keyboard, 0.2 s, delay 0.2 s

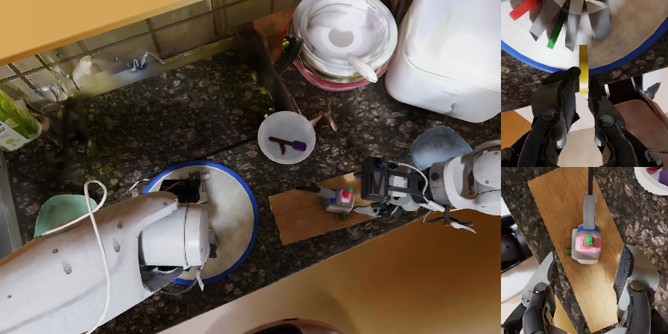R 211 712 193, -68 72 10, 13 -1 99, 61. L -102 717 76, 1 100 1, 100 -1 2, 7. Camera 812, 0 94 33, 100 0 0

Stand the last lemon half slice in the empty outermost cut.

R> d4 f2 e1 l1 L> a1 f4 x7
